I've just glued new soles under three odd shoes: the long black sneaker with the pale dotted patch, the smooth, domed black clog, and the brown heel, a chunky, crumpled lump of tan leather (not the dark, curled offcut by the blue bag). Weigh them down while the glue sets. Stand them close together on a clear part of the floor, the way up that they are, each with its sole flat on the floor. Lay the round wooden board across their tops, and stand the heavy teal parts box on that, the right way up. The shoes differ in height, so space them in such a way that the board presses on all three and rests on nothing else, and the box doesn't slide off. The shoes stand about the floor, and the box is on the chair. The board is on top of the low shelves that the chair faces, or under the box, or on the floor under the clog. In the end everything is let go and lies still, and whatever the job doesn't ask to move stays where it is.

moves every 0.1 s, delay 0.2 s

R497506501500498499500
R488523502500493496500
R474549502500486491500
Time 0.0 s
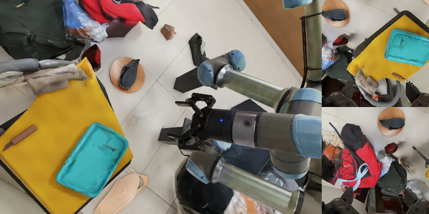C563 R601624386454588512470497405087 L564619260454587515471501404088

R462576497500479487500
R454599485501473483500
R454614470502468482500
R459623453503466481500
R471623442504466481500
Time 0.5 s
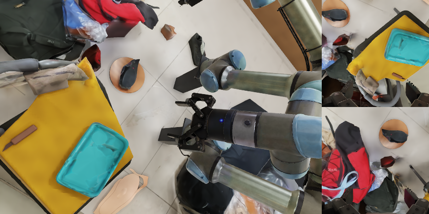C563 R583664379473596500508502400087 L564619260454587515471501404088

R484616436505467482500
R497599439505471484500
R505577449504477488500
R507548467503486493500
R504521486501493497500
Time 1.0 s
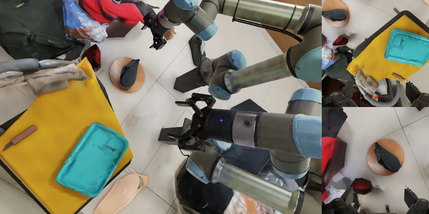C563 R578707355497600500550501413087 L564619260454587515471501404088

R501505497
hold
hold
hold
R497503500
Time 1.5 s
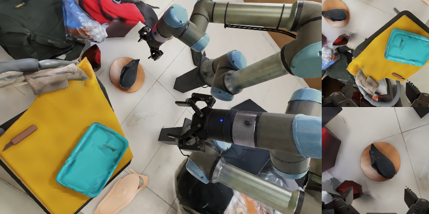C563 R579713352500600500555500416087 L564619260454587515471501404088

R491511498500499499500
R482523495501497499500
R474537490501496498500
R469551485502495498500
R467564479502494497500
R468575474502492497500
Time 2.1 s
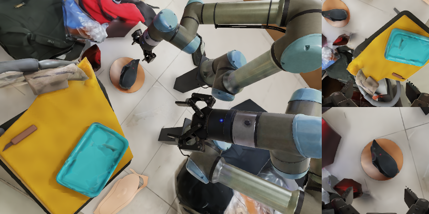C563 R570728348502600502559500419087 L564619260454587515471501404088

R472585469502492497500
R479592465502492497500
R488597461503493496500
R497596461503493496500
R505592462503493497500
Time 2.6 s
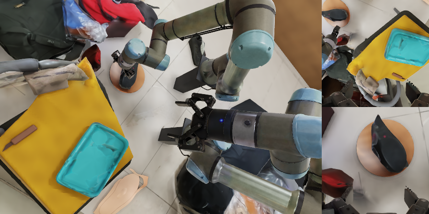C563 R560763335506600506568500426087 L564619260454587515471501404088

R512583467502493498500
R515571472502494498500
R514554479501496499500
R510533486
R505514494
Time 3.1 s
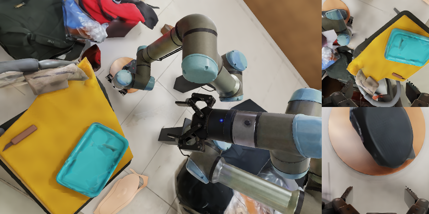C563 R564799320509599510574500433087 L564619260454587515471501404088

R501503498
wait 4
R499505503
R498510507500502499500
R497513510500503500500
R497513511500504500500
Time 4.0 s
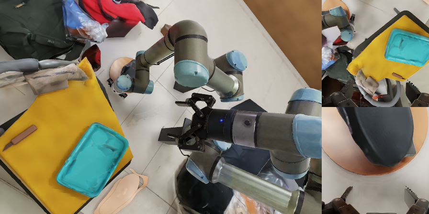C563 R565804320509599510574500433087 L564619260454587515471501404088

R497513510
R497513510500503500500
R498510508
R500510507
R503512506
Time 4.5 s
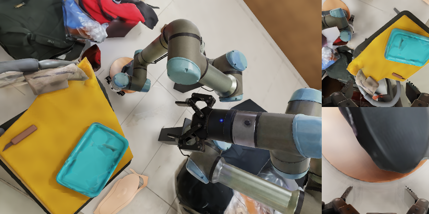C563 R564809324510599509571500430087 L564619260454587515471501404088

R504512505
R504507506
R504502506
R505500507
R506500505
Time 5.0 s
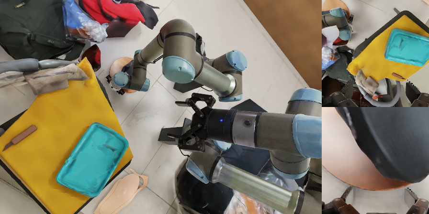C563 R565813327510599509571500429087 L564619260454587515471501404088

R506500506
R507500507
R508500509
R510500510
R511500511
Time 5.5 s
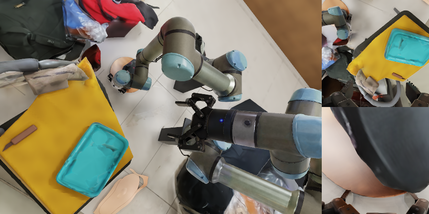C563 R568813329510599509571500430087 L564619260454587515471501404088

R512501512
R512501513
R510501510
R510500509
R510500510
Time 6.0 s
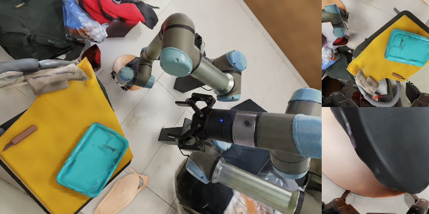C563 R573813334510599509571500430087 L564619260454587515471501404088

R513500512
R510501510
R510501509
R510500510
R513500512
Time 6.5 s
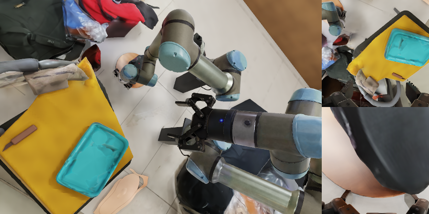C563 R576813338509599509571500430087 L564619260454587515471501404087

R510500510
R510501510
R510500510
R513500512
R510500509
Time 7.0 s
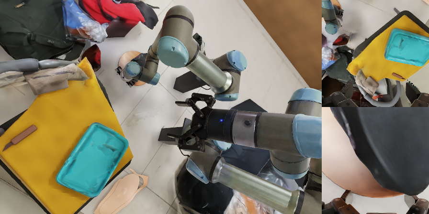C563 R581813343510599509571500430087 L564619260454587515471501404087

R510501509
R510501510
R513500512
R510500510
R510500509
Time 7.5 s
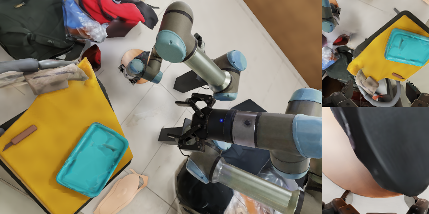C563 R586813348510599509571500430087 L564619260454587515471501404087

R510501510
R513500512
R510500509
R510500509
R510500510
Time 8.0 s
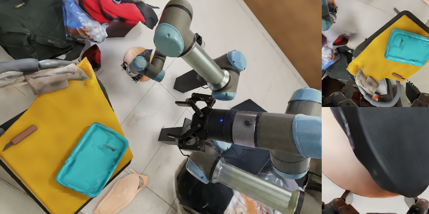C563 R590813352510599509571500429087 L564619260454587515471501404087

R513500513
R510500509
R510501509
R510501510
R513500512
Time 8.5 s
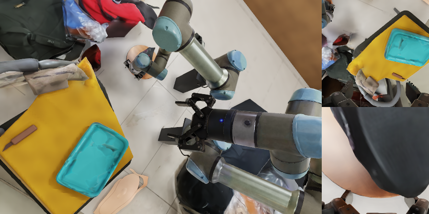C563 R594813356509599509571500430087 L564619260454587515471501404087

R510500509
R510500509
R511500510
R513500512
R510500509
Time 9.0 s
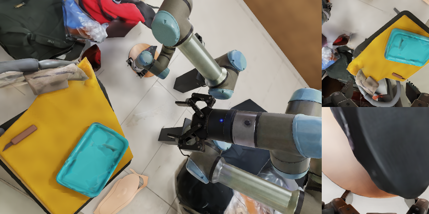C563 R598813360510599509571500430087 L564619260454587515471501404087

R509500509
R510500510
R513500512
R510500509
R508500506
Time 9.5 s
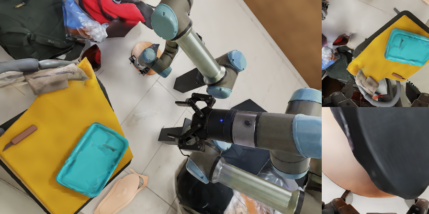C563 R603813365510599509571500430087 L564619260454587515471501404087

R506500505
R506500505
R504500504
R501498500
R499496498
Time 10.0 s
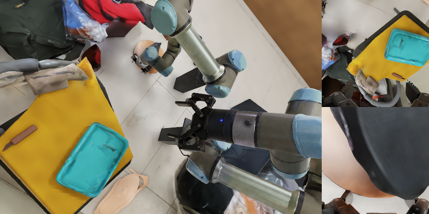C563 R606813367510599509571500430087 L564619260454587515471501404087

R498482497
R498469499
R498460499
R498460499
R512464508501499500500
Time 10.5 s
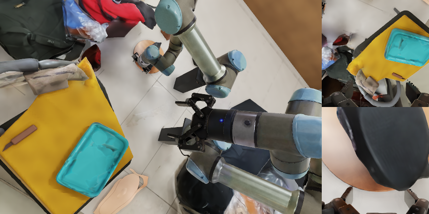C563 R605802366510599509571500429087 L564619260454587515471501404087

R527467518501497500500
R538469527500496500500
R536468527500496500500
R536469526500496500500
R536469525501496500500
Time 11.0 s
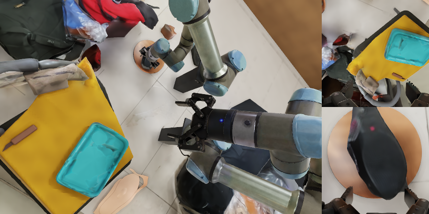C563 R616789374510599510574499432087 L564619260454587515471501404087

R537469526500496500500
R536469526500496500500
R523480517
R510491508
hold
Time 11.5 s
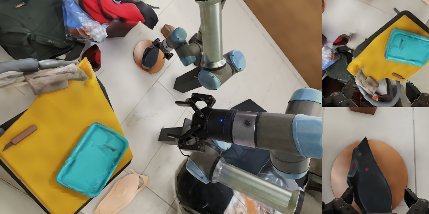C563 R632776385509599510578499437087 L564619260454587515471501404087

hold
R499503505499499501500
R499512516496496502500
R500524529493492504500
R503530538492490505500
R505529537493490506500
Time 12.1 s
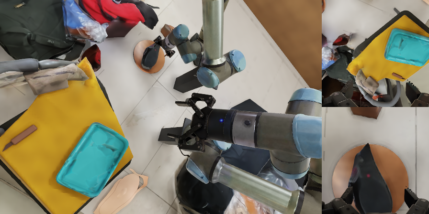C563 R631780390506600507581499441087 L564619260454587515471501404087

R505520528495493505500
R503510513497496503500
R501502503
hold
hold
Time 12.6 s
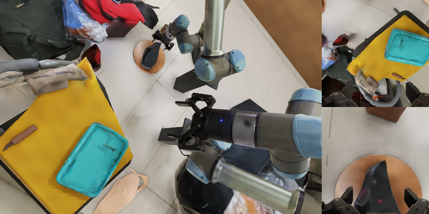C563 R633788400500600500586500449087 L564619260454587515471501404087

hold
R500506500
R499512500500501500500
R499517500500502500500
R499517499
R500517499500502500500
R499516499
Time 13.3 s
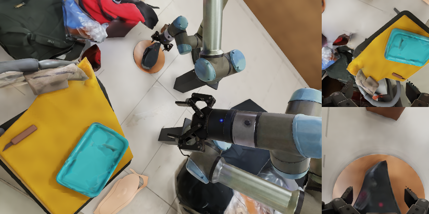C563 R633792400500600500585500448087 L564619260454587515471501404087

R499516499500502500500
R499516500
R500517500500502500500
R500517500
R499517499500502500500
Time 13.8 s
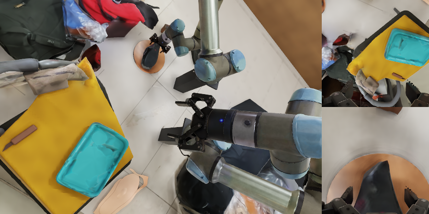C563 R632800400500600500584500446087 L564619260454587515471501404087

R499517499
R499513499
R500510500
R500505500
R500504500
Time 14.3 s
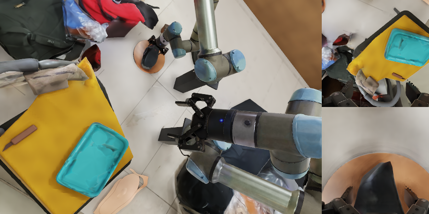C563 R632806400500600500583500444087 L564619260454587515471501404087

R500502500500500500460
R500502500500500500460
R500501500500500500460
R500501499500500500460
R500500499500500500460
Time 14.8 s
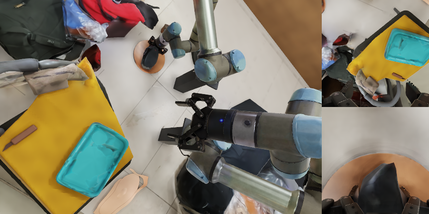C563 R632807400500600500583500444070 L564619260454587515471501404087

R500500499500500500460
R500500499500500499460
hold
hold
hold
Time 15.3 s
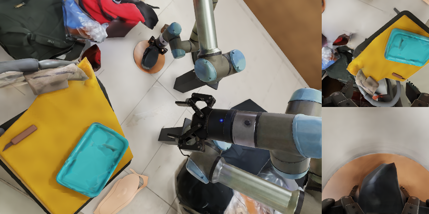C563 R632807400500600500583500444070 L564619260454587515471501404087

hold
R500495500
R500490500
R500476500
R500466501
R499465488500496501490
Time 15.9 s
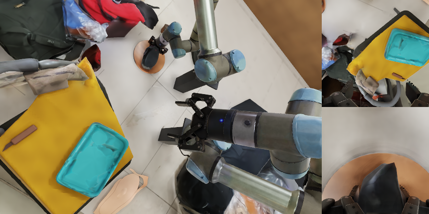C563 R632804400501600499583499444070 L564619260454587515471501404087

R498471476500491501490
R498485478500492500490
R498493492501497500490
hold
hold
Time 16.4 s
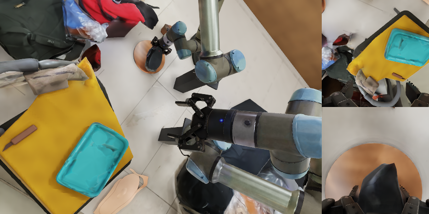C563 R632793393500600499587499451070 L564619260454587515471501404087

hold
hold
R495500494500496500490
R482503479500487500490
R467506457500475500490
R459509440500466500490
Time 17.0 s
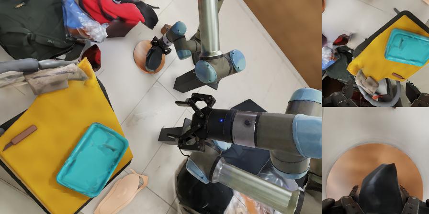C563 R630793391500600500589500455070 L564619260454587515471501404087

R461509432500463500490
R471508437500468500490
R482506455500478500490
R492503479500490500490
R497501495500497500490
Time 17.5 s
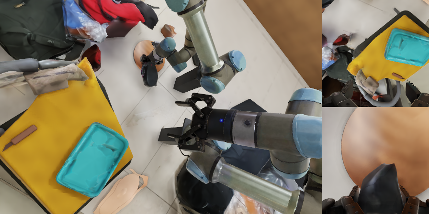C563 R615797364500600500600500503070 L564619260454587515471501404087

hold
hold
hold
R496502494500494500490
R486508476500480500490
R477515453500462500490
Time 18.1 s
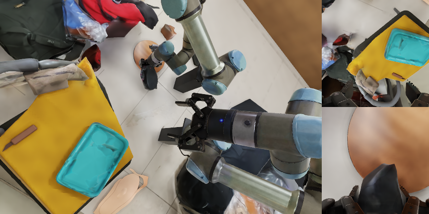C563 R614797362501600500600500506070 L564619260454587515471501404087

R473520436500452500490
R479519435500453500490
R487514451500466500490
R496507476500483500490
R499502494500496500490
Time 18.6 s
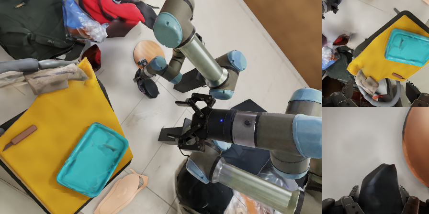C563 R605804338500600500575500566070 L564619260454587515471501404087

hold
hold
hold
R500506500
R500512500
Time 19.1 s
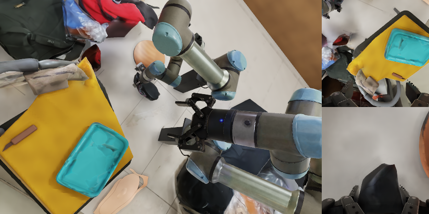C563 R604805337500600500574500567070 L564619260454587515471501404087

R500517500
R501511500
R500507500
R500505500
R500505500
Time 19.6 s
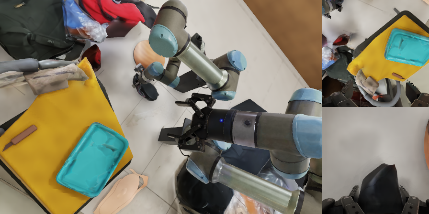C563 R604809337500600500574500567070 L564619260454587515471501404087

R501504500
R500502500500500500517
R500501500500500500518
R500500500500500500517
R501500500500500500515
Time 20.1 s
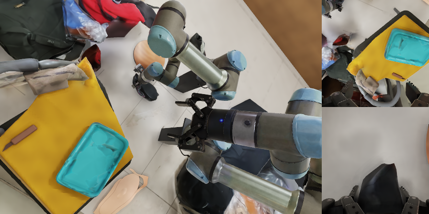C563 R604811337500600500574500567079 L564619260454587515471501404087

hold
hold
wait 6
R500484500
R500468500
R499455500
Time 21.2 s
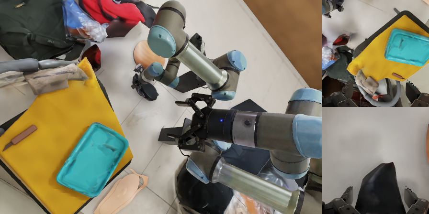C563 R605810337500600500574500567087 L564619260454587515471501404087

R498456500
R508461512500506500500
R519467524500512500500
R527471533500517500500
R526471533500517501500
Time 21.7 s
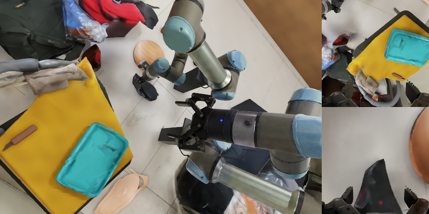C563 R609790342501600500580500560087 L564619260454587515471501404087

R526470533500517501500
R526470533500516500500
R516481521500510500500
R506492510501504500500
hold
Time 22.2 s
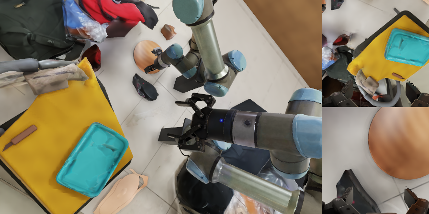C563 R619779355500600500591500541087 L564619260454587515471501404087

hold
R499500502500502500500
R500501510500507500500
R501502521500515500500
R503503533500523500500
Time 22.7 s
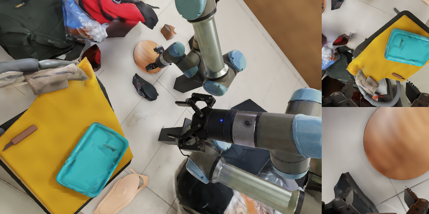C563 R619779357500600500593500536087 L564619260454587515471501404087

R506504543500531500500
R510504553500537500500
R516505561500543500500
R524505566500548500500
R533505570500553500500
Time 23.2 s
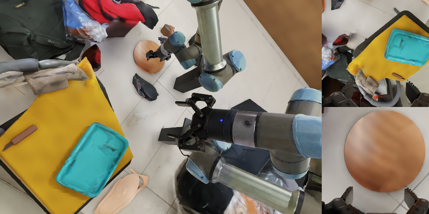C563 R623781376500600500600500490087 L564619260454587515471501404087

R543505573500557500500
R553506573500559500500
R563506570500561500500
R572505564501561500500
R580504558501562500500
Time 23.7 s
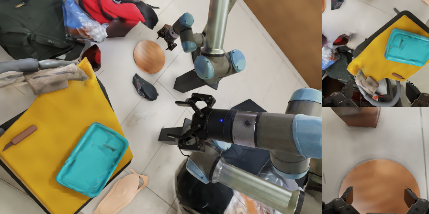C563 R643784408500600499554499416087 L564619260454587515471501404087

R587504549500561500500
R592504539500561500500
R593503529500559500500
R591503519500556500500
R588503510500552500500
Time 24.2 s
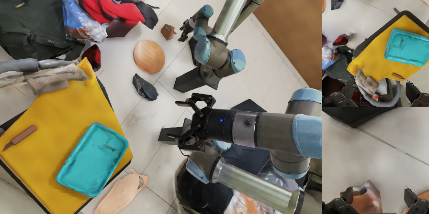C563 R682786429500600500461500408087 L564619260454587515471501404087

R583502503500547500500
R574501497500542499500
R564500493500536500500
R551500491500529500500
R539500492500521500500
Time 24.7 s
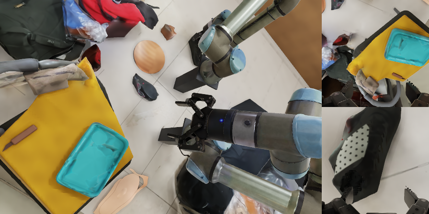C563 R720787430500600500408500462087 L564619260454587515471501404087

R523500495500513499500
R511500498500506499500
R503500500
hold
hold
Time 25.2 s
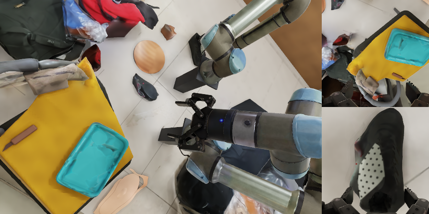C563 R728787428500600500403500477087 L564619260454587515471501404087

hold
R498504497
R496509494
R494512491
R494513491500499500500
R494513490
R494513490
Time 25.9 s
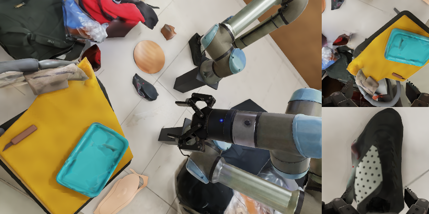C563 R727791426500600500403500476087 L564619260454587515471501404087

R496508493
R499509496
R501512498
R501516497
R501516497
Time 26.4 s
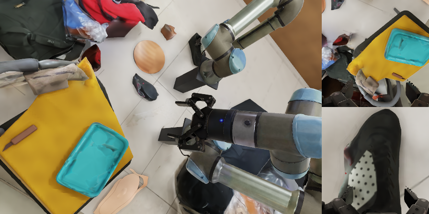C563 R726796423500600500403500476087 L564619260454587515471501404087

R501516497
R501516497
R500512497
R500509498
R501507499
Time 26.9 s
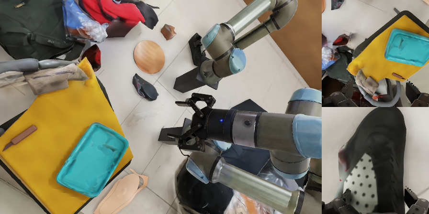C563 R726803422500600500403500476087 L564619260454587515471501404087

R501506499
R501504499
R500502500500499500460
R500500500500499500460
R500500500500499500460
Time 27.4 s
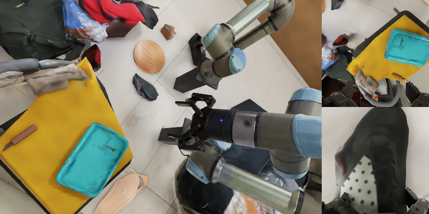C563 R726805421500600500403500476087 L564619260454587515471501404087

R499500500500500501460
R500500500500500501460
R500500500500500500460
hold
hold
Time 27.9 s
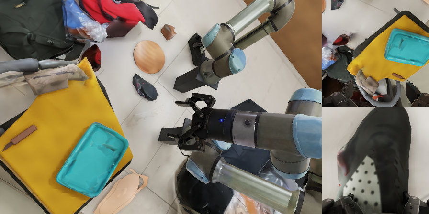C563 R726805421500600500403500475071 L564619260454587515471501404087

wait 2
R500494500
R500488500
R500469501
R500456501
R488457498500493500490
